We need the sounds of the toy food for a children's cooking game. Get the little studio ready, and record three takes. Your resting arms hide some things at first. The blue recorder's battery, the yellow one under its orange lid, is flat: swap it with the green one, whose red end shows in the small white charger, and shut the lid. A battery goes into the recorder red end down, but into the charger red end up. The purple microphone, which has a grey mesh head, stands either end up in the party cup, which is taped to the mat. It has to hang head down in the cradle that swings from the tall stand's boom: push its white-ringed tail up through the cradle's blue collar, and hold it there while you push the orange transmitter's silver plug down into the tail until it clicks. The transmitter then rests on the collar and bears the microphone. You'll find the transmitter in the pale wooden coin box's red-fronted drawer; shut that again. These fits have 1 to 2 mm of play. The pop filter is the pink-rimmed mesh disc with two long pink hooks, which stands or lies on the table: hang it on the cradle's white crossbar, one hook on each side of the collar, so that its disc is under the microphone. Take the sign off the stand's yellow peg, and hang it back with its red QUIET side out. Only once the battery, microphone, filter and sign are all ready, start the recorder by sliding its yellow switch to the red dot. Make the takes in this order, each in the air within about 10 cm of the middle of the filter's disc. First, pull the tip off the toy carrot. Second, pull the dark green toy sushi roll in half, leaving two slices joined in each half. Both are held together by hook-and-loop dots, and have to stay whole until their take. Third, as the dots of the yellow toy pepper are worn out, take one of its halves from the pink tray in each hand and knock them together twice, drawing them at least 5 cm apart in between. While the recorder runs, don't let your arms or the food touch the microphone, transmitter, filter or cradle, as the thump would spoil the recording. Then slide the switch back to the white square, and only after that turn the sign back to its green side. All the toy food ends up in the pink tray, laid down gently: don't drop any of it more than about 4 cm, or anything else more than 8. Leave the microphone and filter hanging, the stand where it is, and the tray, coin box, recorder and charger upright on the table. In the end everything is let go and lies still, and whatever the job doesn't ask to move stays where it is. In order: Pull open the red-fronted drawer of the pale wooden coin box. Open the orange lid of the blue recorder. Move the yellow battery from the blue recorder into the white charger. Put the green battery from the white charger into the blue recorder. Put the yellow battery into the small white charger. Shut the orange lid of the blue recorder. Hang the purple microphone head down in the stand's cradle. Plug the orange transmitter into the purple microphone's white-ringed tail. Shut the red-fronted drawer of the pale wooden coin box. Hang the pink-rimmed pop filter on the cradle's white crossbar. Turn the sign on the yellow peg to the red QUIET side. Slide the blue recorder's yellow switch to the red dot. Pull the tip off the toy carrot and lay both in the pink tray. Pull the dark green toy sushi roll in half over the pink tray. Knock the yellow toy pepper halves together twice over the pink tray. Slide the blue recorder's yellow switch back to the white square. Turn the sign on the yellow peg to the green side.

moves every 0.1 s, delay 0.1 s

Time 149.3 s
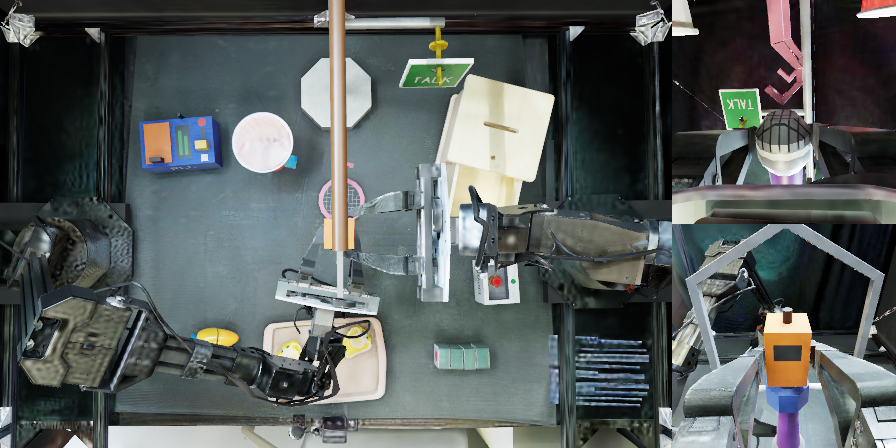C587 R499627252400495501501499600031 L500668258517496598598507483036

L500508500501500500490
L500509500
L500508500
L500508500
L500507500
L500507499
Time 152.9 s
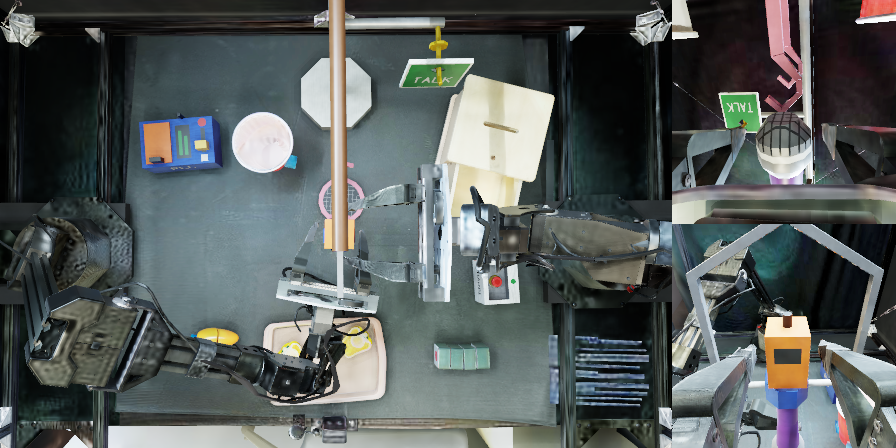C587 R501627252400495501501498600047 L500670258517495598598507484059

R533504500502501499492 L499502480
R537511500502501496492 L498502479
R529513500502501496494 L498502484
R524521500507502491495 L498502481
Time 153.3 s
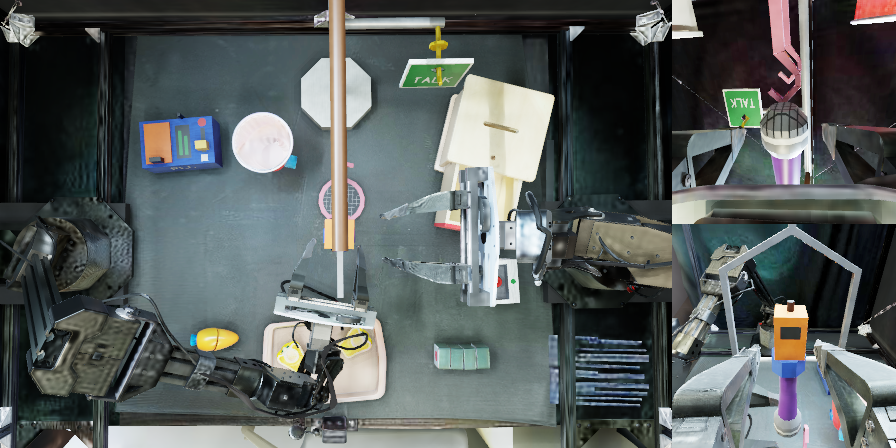C587 R512626251400495501501496600040 L499670252517494598598507483059

R523529497512503487500 L498502479
R524535495515503484494 L499501484
R523538490515501483500 L499501490
R522539490514499482494 L500501496495501477500
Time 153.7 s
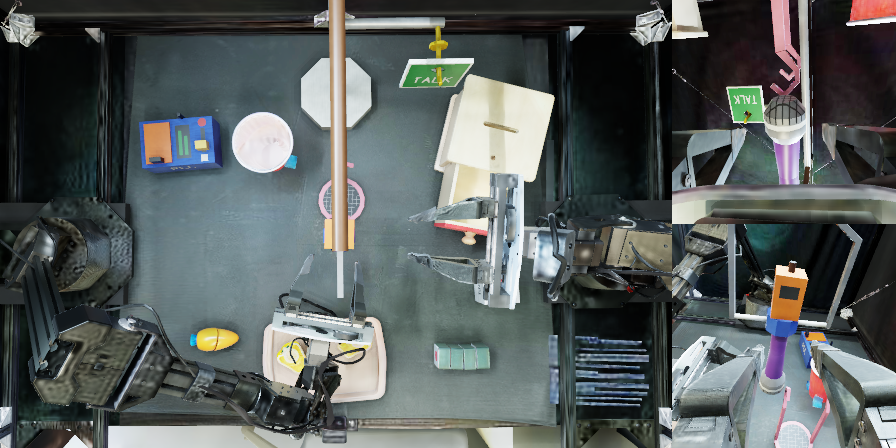C587 R520634251400508505503480598034 L498671246517494598598507483059

R522538491513498482500 L501501499491502455500
R521538491514497481494 L501501499489502442500
R521538492515496481500 L501501499489502440500
R521538492515495481495 L501500499489502439500
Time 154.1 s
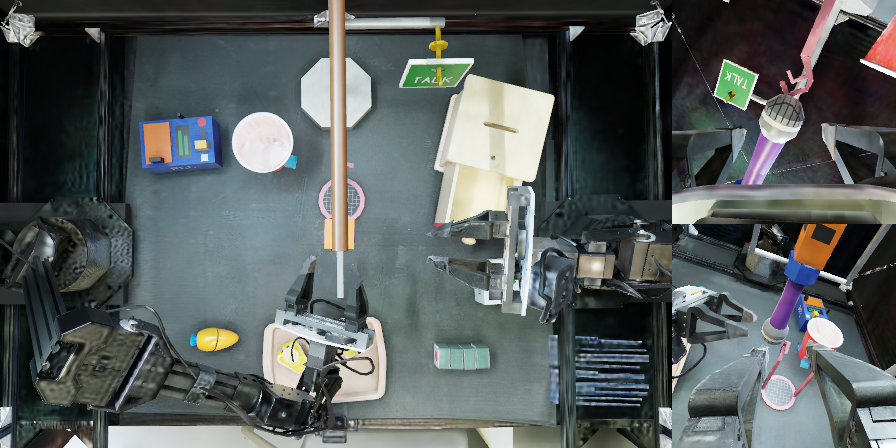C587 R528645248404526506495463593027 L498671246517495598586452483059

R520537492514494481500 L501500500489502439500
R517534493513494481495 L502500500489502439500
R514532493512494481500 L502500500489502439500
R514530493512493481495 L502499500490503439500
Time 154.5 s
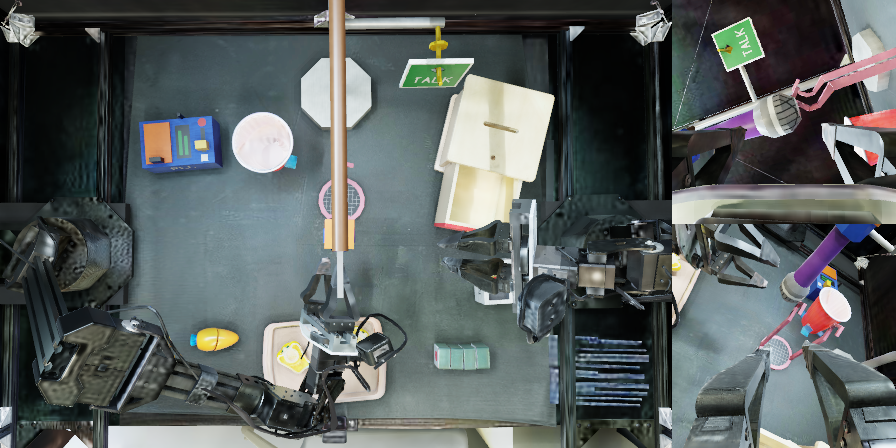C587 R534655246411545506480449583021 L499671245517496598526404491059

R513529493512492481500 L502499500490503439500
R513529493511492481495 L502498500489502438500
R513528493510492481500 L501497500489502439500
R512527494510492480500 L501497500489502439500
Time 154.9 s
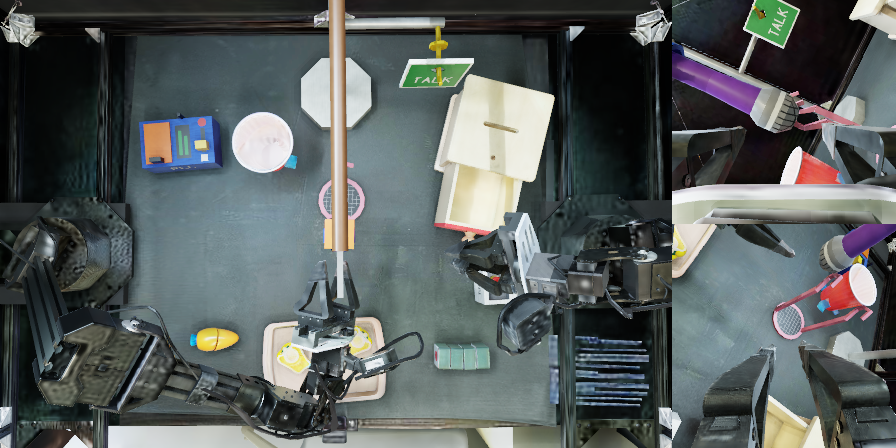C587 R539665244422563506460443572015 L499671245518495598450413505059

R511527495510492480500 L501496500489503438500
R511526495510492480495 L502508501489500455492
R511525495510491480495 L502521501489497472492
R511524495509491479500 L503531502489495482487
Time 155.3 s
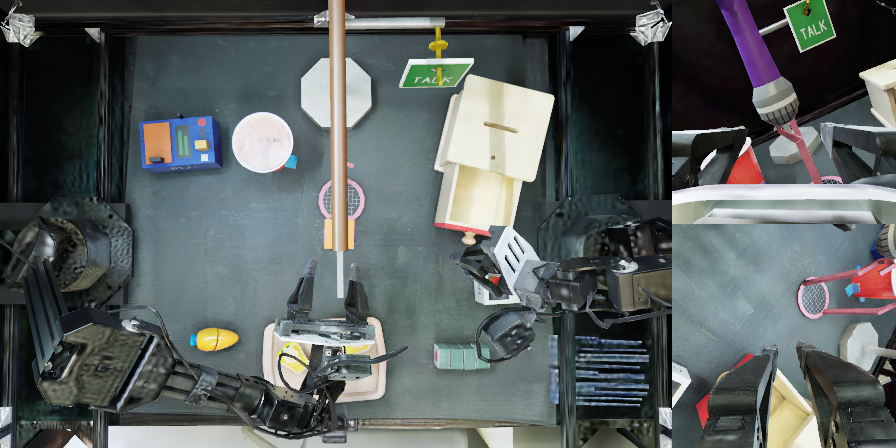C587 R544673243438578508441446560011 L499672245517497599408464514055

R511523495508491479500 L503535503489494484491
R511523495508492479500 L504535505489494484486
R511523495508491479500 L504535506488494484490
R511522496508491479500 L502534515490494488490
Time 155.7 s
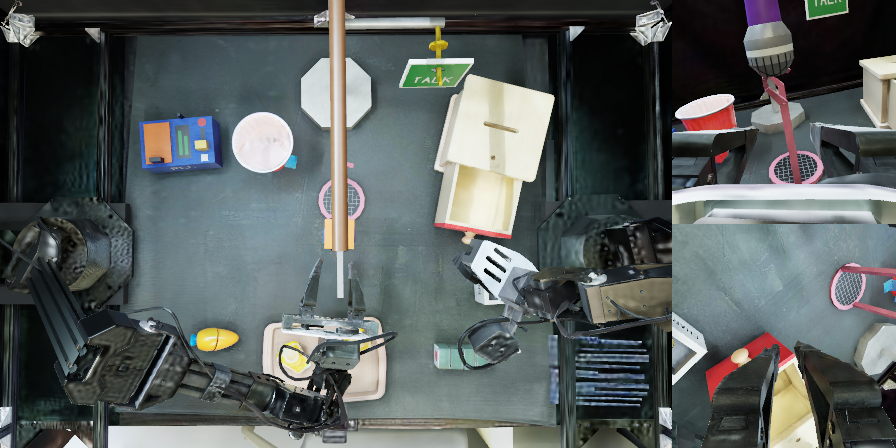C587 R548681241457590511423458548010 L500683245512506599402486512038

R511521496507491479500 L501531524493495491494
R511521496507491479500 L502519533496497495500
R512521496507492479500 L504510538498498497500
R512520497506492478500 L503502527
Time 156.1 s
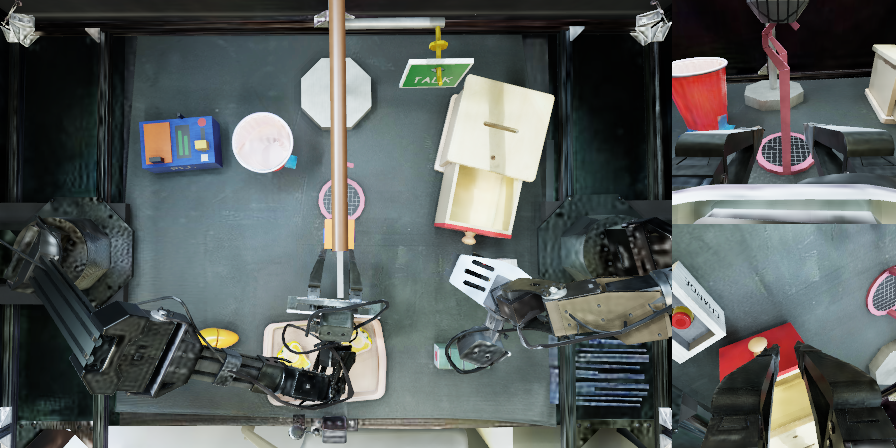C587 R551687241479596516410474536010 L500692253509513599400498509030

R511520498506492478500 L502498514
R512525501505494482490 L500495503
R513527503504495488490 L501495500
R513526503502496491500 L501495500
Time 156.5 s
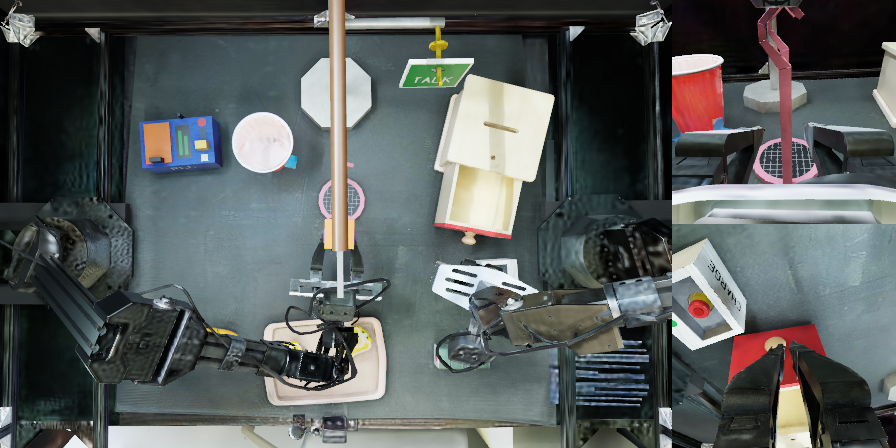C587 R554694240499598521404493527001 L501694258507513599400498508030

R512521503502497493500 L501495500
R510518504502498495500 L500496500
R509517505501499497500 L500497500
R509517505
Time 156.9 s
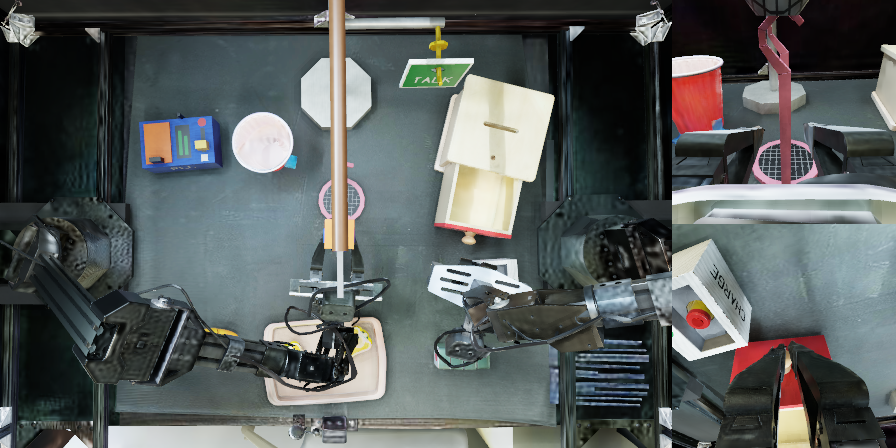C587 R555700241502598522403497525000 L501693258508514599400499508030

R508515506
R508513506501500497500
R509512506501500497500
R509511506502500497500
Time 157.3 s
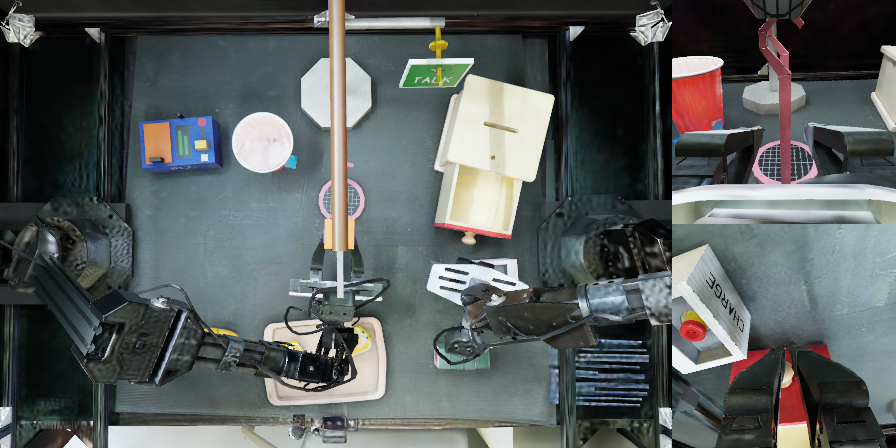C587 R556704241502598521403497524000 L501692258508514599400499508030

R509510506502500497500
R508510506501500497500
R508509505
R509507505501501497500
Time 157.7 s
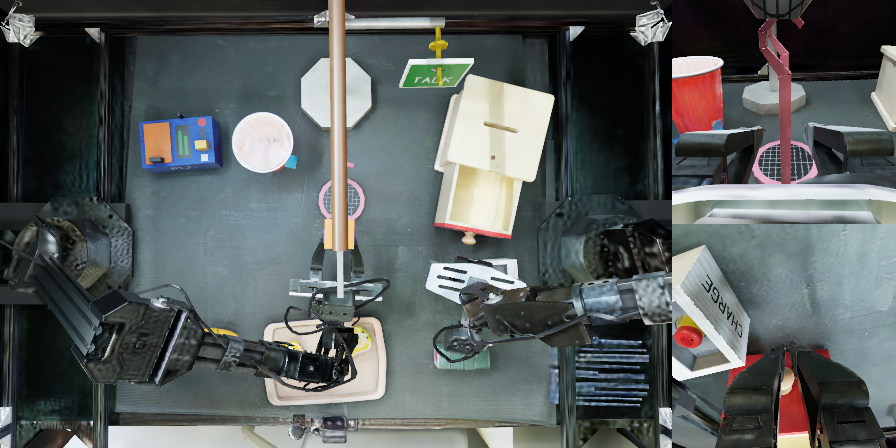C587 R556706241502598521403497523000 L501692258508514599400499508030

R509506505501501497500
R509505505501501497500
R509504505501501497500
R509504504501501497500
R509504504
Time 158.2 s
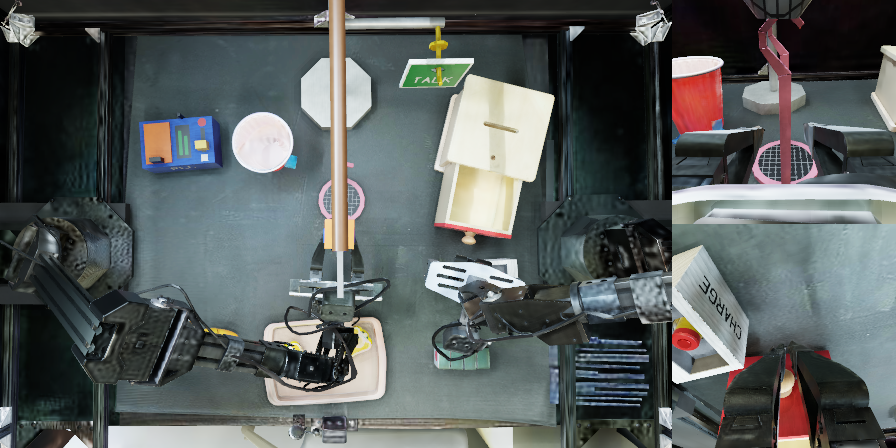C587 R556706242503598521403497523000 L501692258508514599400499508030

R507504503
R504502502
R502501501
hold
